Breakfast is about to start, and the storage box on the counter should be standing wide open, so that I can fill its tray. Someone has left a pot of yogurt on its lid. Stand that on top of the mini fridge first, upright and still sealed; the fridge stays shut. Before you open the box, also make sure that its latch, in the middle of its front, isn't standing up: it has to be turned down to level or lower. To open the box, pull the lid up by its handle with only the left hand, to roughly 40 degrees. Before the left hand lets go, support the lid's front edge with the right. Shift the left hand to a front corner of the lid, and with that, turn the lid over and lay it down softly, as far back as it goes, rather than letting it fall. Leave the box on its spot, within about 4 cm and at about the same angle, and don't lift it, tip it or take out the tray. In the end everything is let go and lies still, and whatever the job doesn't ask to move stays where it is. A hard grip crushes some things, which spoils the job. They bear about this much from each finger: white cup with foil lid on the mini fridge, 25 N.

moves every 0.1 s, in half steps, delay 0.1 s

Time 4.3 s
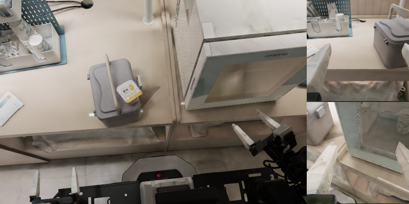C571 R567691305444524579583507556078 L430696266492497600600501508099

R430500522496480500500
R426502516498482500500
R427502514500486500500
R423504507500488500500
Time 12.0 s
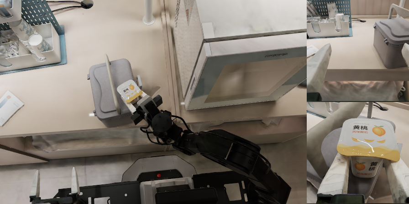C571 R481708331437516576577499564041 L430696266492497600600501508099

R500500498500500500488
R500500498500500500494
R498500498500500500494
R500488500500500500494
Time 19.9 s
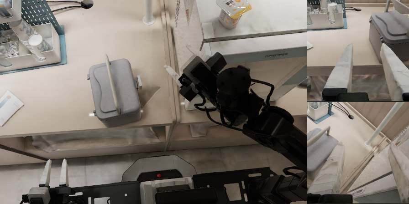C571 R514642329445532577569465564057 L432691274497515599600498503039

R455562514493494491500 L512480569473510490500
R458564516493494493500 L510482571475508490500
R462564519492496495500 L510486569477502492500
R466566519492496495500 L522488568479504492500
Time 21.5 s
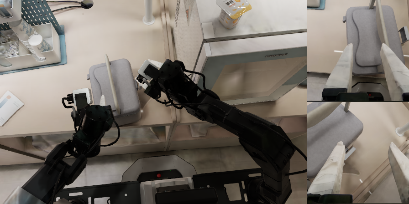C571 R493693344443554562557471577057 L460689320491559581599494515039

R491536511 L534508523496494504500
R491538513496498500500 L540510528496494504500
R495532510 L526510518496496504500
R497524510 L521506514498498504500
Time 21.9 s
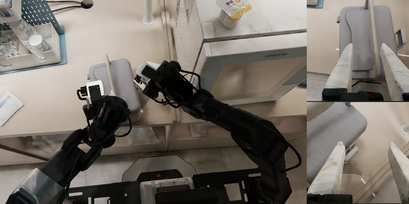C571 R492699345443555561556472578057 L465690324486560578598497520039

R495520508 L517504512498496502500
R495518506498500500500 L519506512
R497522506 L517510510498498504500
R497520506 L515506509
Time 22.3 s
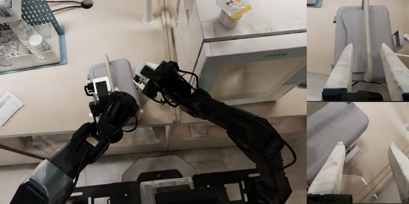C571 R491702346443556560556472578057 L467691326483561577597499522039

R497516506 L515506509500498502500
R497514506 L513506509
R500514504498500500500 L513506507498498502500
R500512502 L508502503
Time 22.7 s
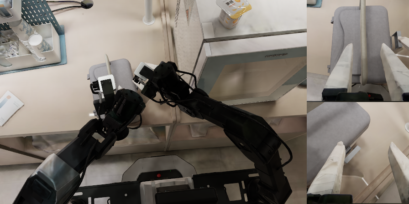C571 R490703347443556560556472578057 L469692327481561577597500524039

R500506502 L506500501
hold
hold
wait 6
R500500500500500500460
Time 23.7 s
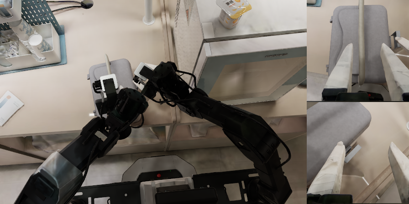C571 R490705347443556560556473578057 L470692327481561577597501524039

R500500500500500500460
R500500500500500500460
R500500500500500500475
R500500500500500500490
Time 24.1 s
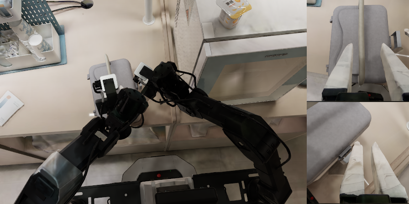C571 R490705347443556560556473578000 L470692327481561577597501524039

hold
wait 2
R496510502
R492520503
R490534503
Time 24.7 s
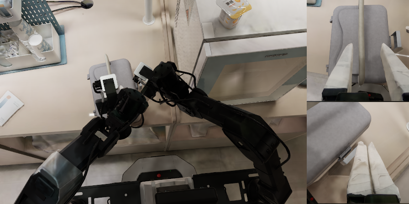C571 R490706348443556560556473578000 L470692327481561577597501524039

R488544501
R492546499
R498546498
R512538499 L497508510
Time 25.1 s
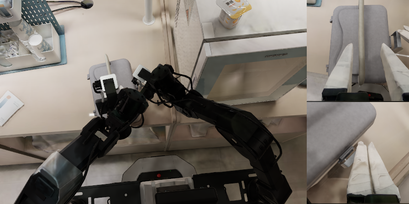C571 R489714349443556560556473578000 L470692327481561577597501524039

R524532502 L494514518
R524534500 L490528527
R520530504 L485536529498502502500
R510524501 L486536527
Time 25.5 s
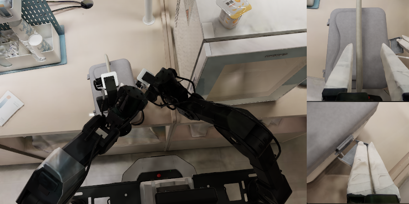C571 R492719349443556560556474578000 L470695331482560577597500523039

R504518498 L489522515
R500516498 L491518511
R498512500 L491518511
R496514498 L491520511
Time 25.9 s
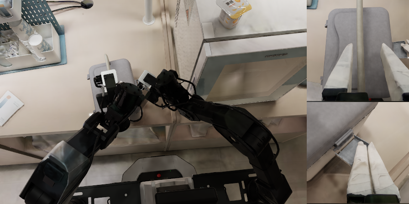C571 R492722349443556560556474578000 L469699334482561577597501523039

R496514498 L491520511
R496514496 L493518509
R496512496 L493516509
R496512496 L493516509
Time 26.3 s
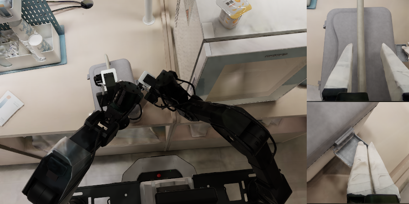C571 R492724350443556560556474578000 L468701336481561577597501523039

R498510498 L493514507
R498506498 L494508503
R498502496 L494504501
L496502502
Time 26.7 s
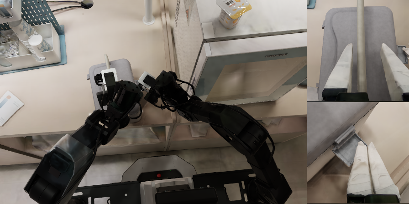C571 R492725350443556560556474578000 L468703337481561577597501523039

L496502500
L496502500
L496502500
hold
hold
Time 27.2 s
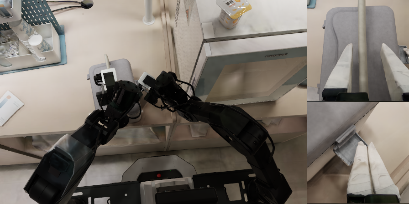C571 R492725349443556560556473578000 L467704337481561577597501523039

hold
hold
R502490500501500508500 L498500500500500500461
R504480500505502514500 L498500500500500500461
R508460495506502527500 L498500500500500500476
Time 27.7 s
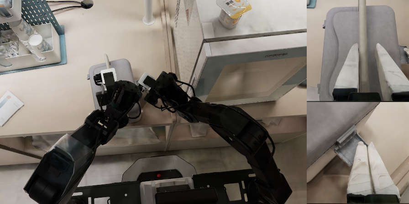C571 R492725349442554561557474578000 L467704337481561577597501523018

R509448489507502535500 L500500500500500500491
R512442479507502537500 L496496500503500494491
R512444473505502537500 L494492497503500490491
R511442467505498539500 L484480497504500480491
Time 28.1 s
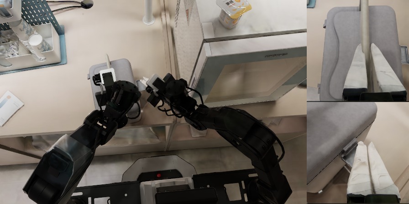C571 R492715346432537564563485576000 L467704337482561577597500523011

R511442463505494539500 L478470496506500472491
R511452467505494533500 L468460495511498469491
R509460471504494526500 L466460493513496467491
R504478482503496514500 L463464493513496465491
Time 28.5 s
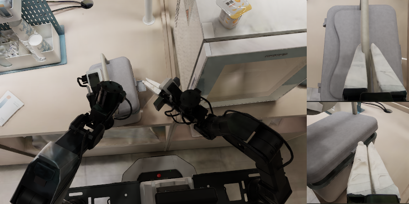C571 R494703339423515562563499578000 L462700336496561579595479521010

R501492492 L464468495511498465491
L474476498508498479491
L476480498508496483491
L478484498508498481491
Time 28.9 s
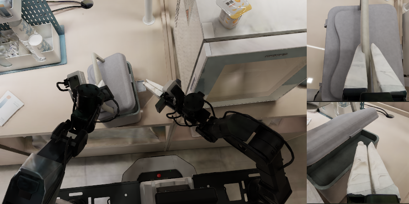C571 R495702338423513562562499578000 L458697335506558581590463520010

L476480498508496481491
L478482498507496485491
L482486498507498487491
L482484498507498487491
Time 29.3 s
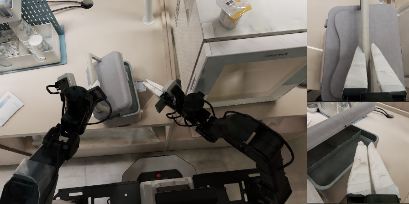C571 R495702338423512562562499578000 L454696334513555583585451519010

L482486498505498486491
L482486498505498488491
L488488501505498492491
L494490501504496496491
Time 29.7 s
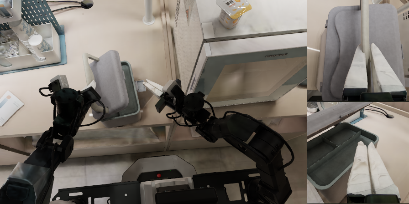C571 R495702338423512562562499578000 L452695333516553584582445519010

L498490502
L498490502
L498490502
L500492502
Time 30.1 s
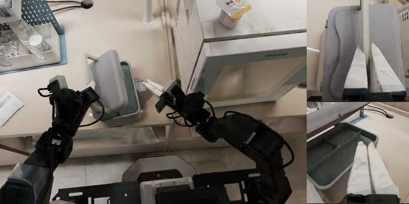C571 R495702338423512562562499578000 L452695333516552584581444519010

L500492502
L500494502
L500494502
L500494502
L500494502
L500496502
L502496502
L502496502
L500496502
L500496502
L502496500
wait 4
R491498507
R481498514
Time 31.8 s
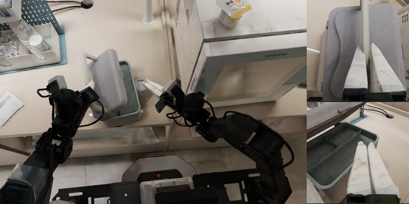C571 R494702338422512562562499578000 L451694333515552584581444520010

R466500525
R455504530
R449502536
R448500540
